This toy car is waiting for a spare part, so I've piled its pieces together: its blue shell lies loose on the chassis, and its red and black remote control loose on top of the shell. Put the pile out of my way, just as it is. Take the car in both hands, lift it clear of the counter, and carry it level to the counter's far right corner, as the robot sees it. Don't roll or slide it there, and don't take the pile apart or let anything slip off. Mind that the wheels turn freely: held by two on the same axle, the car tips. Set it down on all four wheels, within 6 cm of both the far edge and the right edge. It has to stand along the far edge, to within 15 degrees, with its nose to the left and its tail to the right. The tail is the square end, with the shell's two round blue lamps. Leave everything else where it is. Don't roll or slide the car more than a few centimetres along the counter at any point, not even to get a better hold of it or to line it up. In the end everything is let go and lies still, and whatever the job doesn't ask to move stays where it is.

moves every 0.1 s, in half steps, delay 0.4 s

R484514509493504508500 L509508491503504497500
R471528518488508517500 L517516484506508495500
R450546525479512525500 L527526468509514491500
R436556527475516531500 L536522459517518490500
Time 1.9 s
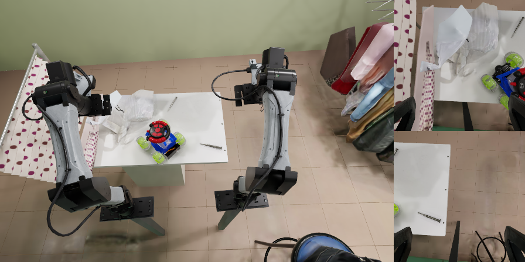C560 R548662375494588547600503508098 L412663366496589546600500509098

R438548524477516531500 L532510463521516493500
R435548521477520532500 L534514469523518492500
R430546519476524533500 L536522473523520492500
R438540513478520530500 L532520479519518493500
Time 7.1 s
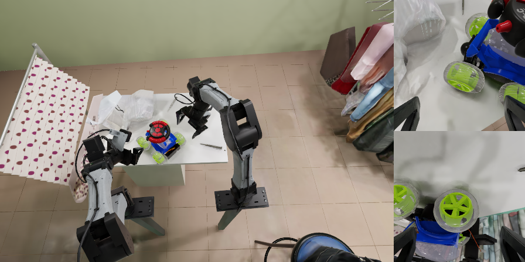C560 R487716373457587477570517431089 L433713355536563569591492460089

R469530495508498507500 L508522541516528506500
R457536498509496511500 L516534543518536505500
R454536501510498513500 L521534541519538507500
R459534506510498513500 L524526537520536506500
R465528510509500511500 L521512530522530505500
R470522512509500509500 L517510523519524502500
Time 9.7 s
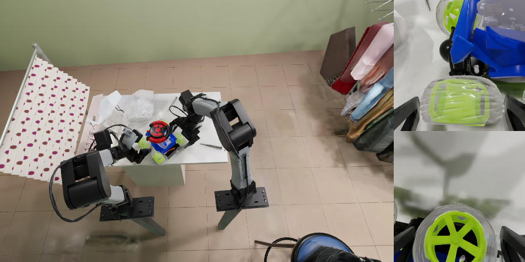C560 R478729368453585476571521433089 L440729364558558557572497430089

R502500499500500500483 L500498500499500498482
R502500499500500500491 L500500500499500498491
hold
hold
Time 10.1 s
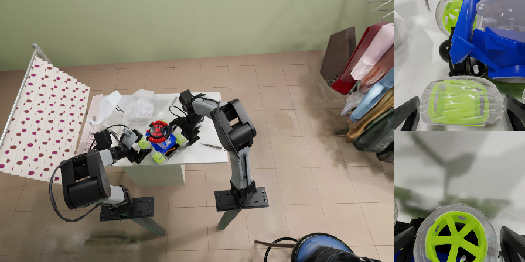C560 R478729368453585476571521433077 L440729364558558557572497430076

hold
R502490499500500500486 L499496498500500500486
R502482499501500502486 L497492499500498500486
R500476500501500502488 L498490501500500500487
R500472500503500501488 L497486503503500501488
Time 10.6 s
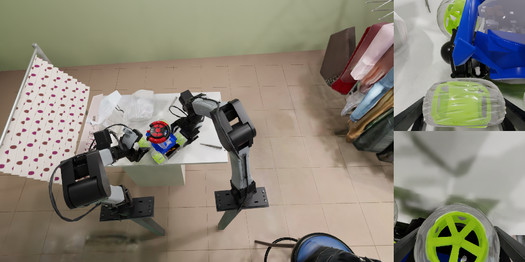C560 R478730368453585476571521433072 L440728365559558557571496430072

R520482495498502492488 L481486511503494507488
R535490490495504485490 L468488517506488513490
R537492490495504485490 L467488520507488515490
R543484489495506480490 L457484526509484520490
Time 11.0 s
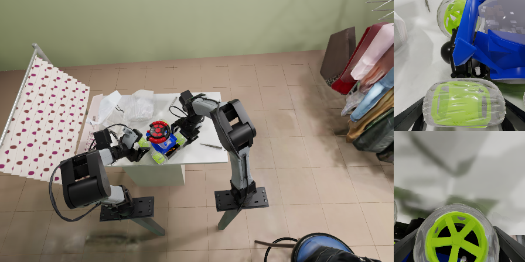C560 R478730368453585476571520433071 L441728364559558556571495430071

R551478486494506478490 L448480531511480524490
R553472487494506478490 L442478536512478525490
R558464487496506478490 L437472540514478526490
R560458488495508476490 L431466545516476530490
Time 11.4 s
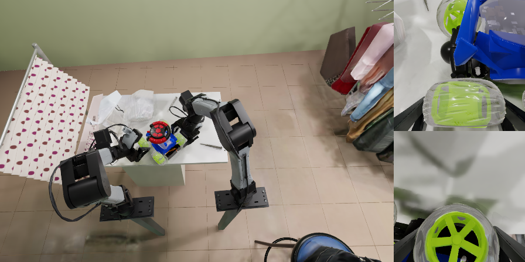C560 R478730367453585475571520433071 L441728364559559555571494430071

R559452488495508476490 L431460545516476530490
R559450488496508478490 L431458547518476529490
R559456488496508478490 L430462548519476531490
R559462488496508478490 L431468547519476531490
